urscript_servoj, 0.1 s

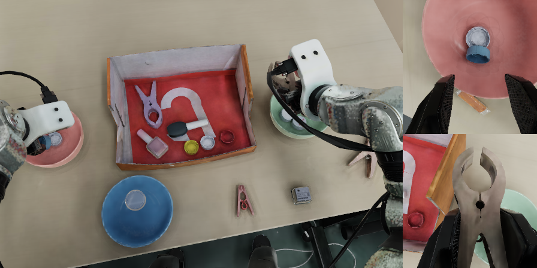R joints -65 -62 21 8 86 76 -18, 384 -189 157, 66 16 -73, 28 -96 4, 32. L joints -89 67 -87 30 -16 29 -58, 373 291 90, 31 11 -94, -89 -31 -33, 45. Camera 90 3 665, 41 -4 -91, -11 -99 0
servoj([-1.1279, -1.0735, 0.3599, 0.1358, 1.4963, 1.3264, -0.3127]) # right
rq_move(155) # right
servoj([-1.5466, 1.1760, -1.5259, 0.5180, -0.2873, 0.4989, -1.0061]) # left
rq_move(115) # left

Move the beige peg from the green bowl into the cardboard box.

servoj([-1.0798, -0.7665, 0.3369, -0.0872, 1.7933, 1.1623, -1.1273]) # right
rq_move(255) # right
rq_move(118) # left
